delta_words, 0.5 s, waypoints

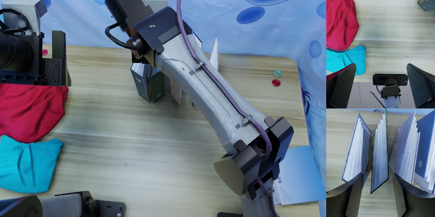R -41 511 360, 3 77 64, 100 0 -4, 49. L -267 423 242, 2 90 43, 100 1 -8, 87. Camera 730, -4 93 37, 100 4 0

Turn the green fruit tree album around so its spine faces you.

R right 3 down 21 away 18 tipaway 0 close 1
